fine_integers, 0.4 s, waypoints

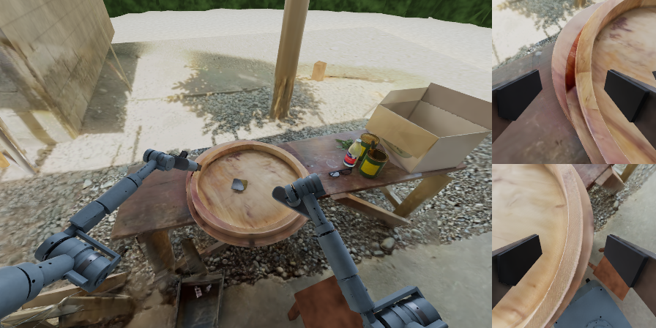R 603 -207 173, 41 -28 -87, -57 -82 -1, 88. L 844 267 175, 61 -20 -77, -32 -95 0, 88. Base. Camera 122 1 909, 71 0 -71, 0 -100 0
60297,-20680,17292,27713,-8657,7418,8761,84393,26703,17487,28178,-4696,10233,8760,0,0,0

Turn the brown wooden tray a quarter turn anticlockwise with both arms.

60283,-20687,17292,27721,-8676,7409,8652,84405,26729,17501,28178,-4693,10235,8761,1961,87,-195
